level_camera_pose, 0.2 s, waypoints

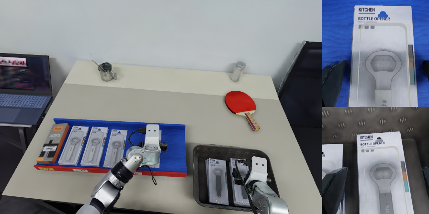R 332 697 256, 14 72 68, 98 -1 -19, 77. L -15 703 369, 4 77 64, 100 0 -6, 79. Camera 774, 2 78 63, 100 -3 0
R583674314514572568598499481077 L496676342504577564600500494079

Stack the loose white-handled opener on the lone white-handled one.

L496677342503577564600500495074
